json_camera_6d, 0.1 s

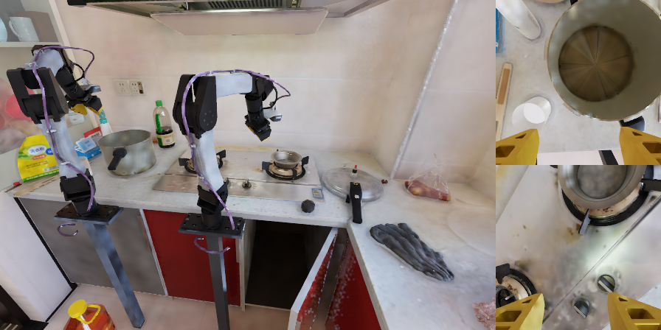R 46 -120 887, 16 60 79, 53 62 -58, 43. L -664 -225 934, 11 62 78, 99 1 -15, 56. Camera 542, 0 -88 -48
{"right": {"position": [0.046, -0.120, 0.887], "rotation": [0.835, -0.506, 0.218, 0.528, 0.624, -0.576], "gripper": 0.043}, "left": {"position": [-0.664, -0.225, 0.934], "rotation": [0.104, -0.783, 0.614, 0.989, 0.014, -0.148], "gripper": 0.056}}

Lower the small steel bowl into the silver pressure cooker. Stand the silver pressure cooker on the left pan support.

{"right": {"position": [0.077, -0.104, 0.910], "rotation": [0.959, -0.284, -0.021, 0.220, 0.782, -0.583], "gripper": 0.042}, "left": {"position": [-0.617, -0.217, 0.979], "rotation": [-0.011, -0.729, 0.685, 0.997, -0.058, -0.046], "gripper": 0.056}}
